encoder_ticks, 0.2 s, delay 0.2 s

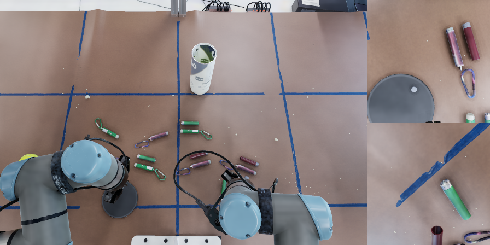R joints 7 -69 116 -108 76 -50, 267 -207 51, 30 -28 -91, 69 72 0, 12. L joints -18 -113 -112 -90 -102 -152, 274 154 61, 0 0 -100, 96 -28 0, 8. Camera 186 -20 795, 35 -1 -94, -2 -100 1
2128,1268,3370,817,2914,1481,12,1841,758,778,1026,884,317,8

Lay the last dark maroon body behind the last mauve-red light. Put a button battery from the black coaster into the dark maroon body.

2176,1311,3341,843,2991,1453,0,1818,724,780,1060,867,311,0
